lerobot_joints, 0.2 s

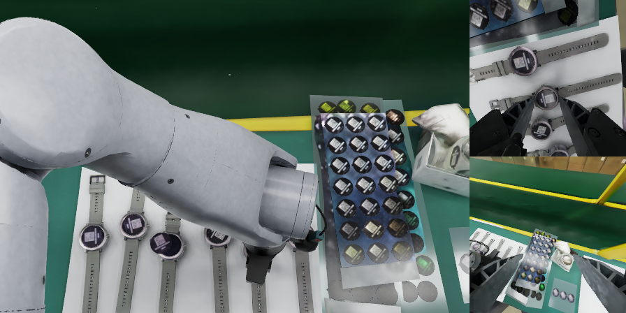R joints -30 19 35 -135 118 50 -20, 356 -294 338, 56 16 -81, 27 -96 0, 82. L joints -7 -92 50 -99 -80 39 -8, 272 -21 30, -1 0 -100, -97 26 1, 39. Camera 108 23 847, 37 -2 -93, -5 -100 0
{"right_j1.pos": -29.5, "right_j2.pos": 19.3, "right_j3.pos": 34.6, "right_j4.pos": -134.8, "right_j5.pos": 117.6, "right_j6.pos": 50.4, "right_j7.pos": -19.8, "right_grip.pos": 99, "left_j1.pos": -7.5, "left_j2.pos": -92.3, "left_j3.pos": 49.8, "left_j4.pos": -98.5, "left_j5.pos": -80.3, "left_j6.pos": 38.9, "left_j7.pos": -8.0, "left_grip.pos": 48}

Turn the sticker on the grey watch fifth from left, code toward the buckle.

{"right_j1.pos": -29.5, "right_j2.pos": 19.3, "right_j3.pos": 34.6, "right_j4.pos": -134.8, "right_j5.pos": 117.6, "right_j6.pos": 50.4, "right_j7.pos": -19.8, "right_grip.pos": 99, "left_j1.pos": -7.9, "left_j2.pos": -93.4, "left_j3.pos": 50.8, "left_j4.pos": -98.3, "left_j5.pos": -81.3, "left_j6.pos": 37.6, "left_j7.pos": -7.6, "left_grip.pos": 47}
